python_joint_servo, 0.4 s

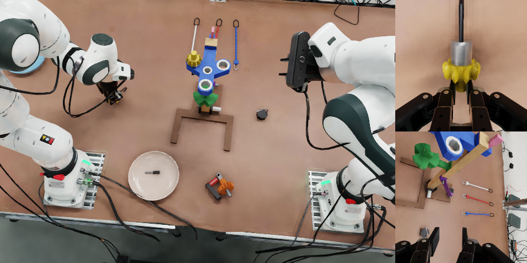R joints 22 -68 29 -152 28 126 -62, 226 -195 467, 48 37 -79, 85 0 52, 37. L joints -15 5 -3 -161 12 154 3, 306 434 30, -15 16 -98, -55 -83 -5, 17. Camera -283 21 1153, 39 2 -92, 8 -100 1
right.servo_j([0.388, -1.181, 0.508, -2.657, 0.491, 2.196, -1.077])
right.gripper.move(0.037)
left.servo_j([-0.256, 0.088, -0.054, -2.803, 0.209, 2.692, 0.050])
left.gripper.move(0.017)

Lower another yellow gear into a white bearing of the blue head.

right.gripper.move(0.036)
left.servo_j([-0.264, -0.081, -0.065, -2.817, 0.135, 2.532, 0.111])
left.gripper.move(0.000)
